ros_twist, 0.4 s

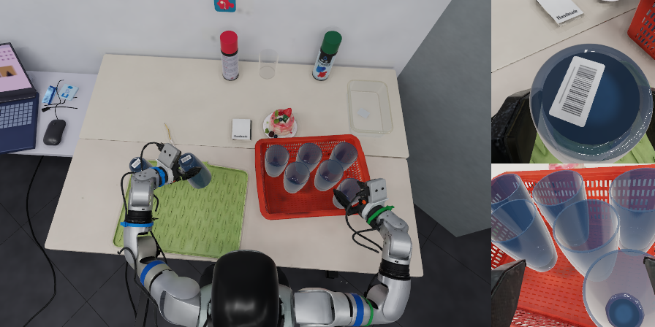R 312 -283 171, 78 43 -46, 36 -90 -23, 81. L 393 179 133, 57 -62 -53, -62 -76 22, 64. Camera 20 8 1015, 39 0 -92, 2 -100 0

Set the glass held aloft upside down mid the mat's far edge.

right_twist: {linear: {x: -0.032, y: -0.037, z: -0.033}, angular: {x: -0.26, y: 0.06, z: 0.03}}
right_gripper: {position: 0.082}
left_twist: {linear: {x: -0.013, y: 0.023, z: -0.012}, angular: {x: 0.23, y: -0.06, z: -0.08}}
left_gripper: {position: 0.048}
